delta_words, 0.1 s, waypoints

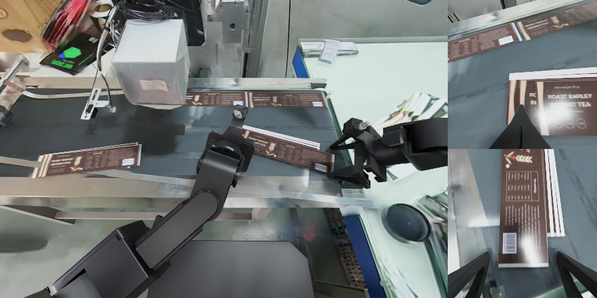R 261 421 212, -54 82 20, 33 -2 94, 77. L 28 427 278, 22 59 78, 94 9 -33, 0. Base. Camera 445, 0 86 50, 100 0 0

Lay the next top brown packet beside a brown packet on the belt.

R down 6 near 1 tipaway 0 open 2 L down 1 away 2 B500500500
